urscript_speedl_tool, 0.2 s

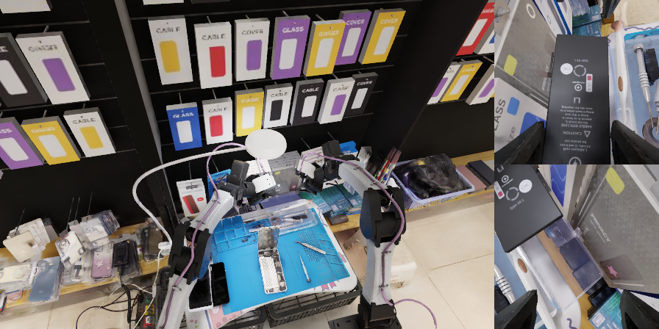R 217 874 703, -55 78 29, 30 -14 94, 57. L 76 876 666, 70 58 40, 30 27 -91, 47. Camera 1000, 0 74 68, 100 0 0

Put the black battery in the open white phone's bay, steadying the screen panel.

speedl(in_tool([0.050, -0.013, 0.002, 0.30, 0.21, -0.61]), a=5) # right
rq_move(72) # right
speedl(in_tool([0.000, 0.000, 0.000, 0.00, 0.00, 0.00]), a=5) # left
rq_move(149) # left
